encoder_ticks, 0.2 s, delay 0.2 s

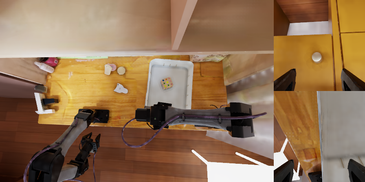R joints 89 101 78 -78 3 7, 14 -77 300, 5 -18 -98, 99 -14 7, 68. L joints 173 126 49 -52 0 -2, -134 367 117, 63 -9 -77, 11 99 -3, 56. Camera 6 -8 1037, 18 11 -98, 3 -99 -10
3058,3192,2931,1165,2082,2132,68,4011,3487,2605,1460,2045,2025,56

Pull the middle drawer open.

3062,3193,2932,1151,2090,2125,67,4015,3508,2584,1463,2037,2015,55
